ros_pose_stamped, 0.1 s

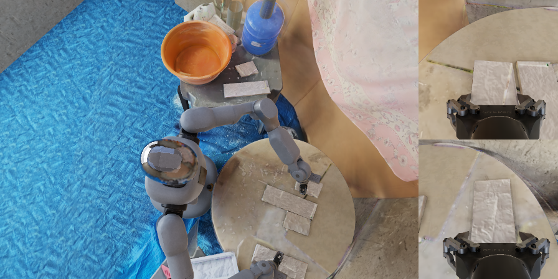R 586 -367 76, 51 -2 -86, -19 -98 -10, 102. L 690 86 103, 48 -13 -87, -24 -97 1, 96. Camera 133 -81 1532, -4 23 -97, 98 18 0
right_pose: {position: {x: 0.5858, y: -0.3667, z: 0.0762}, orientation: {x: -0.958, y: 0.107, z: -0.266, w: 0.021}}
right_gripper: {position: 0.1018}
left_pose: {position: {x: 0.6896, y: 0.0864, z: 0.1029}, orientation: {x: 0.960, y: -0.114, z: 0.254, w: 0.036}}
left_gripper: {position: 0.0959}

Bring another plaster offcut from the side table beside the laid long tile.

left_pose: {position: {x: 0.7056, y: 0.0804, z: 0.0830}, orientation: {x: 0.959, y: -0.110, z: 0.258, w: 0.030}}
left_gripper: {position: 0.0757}
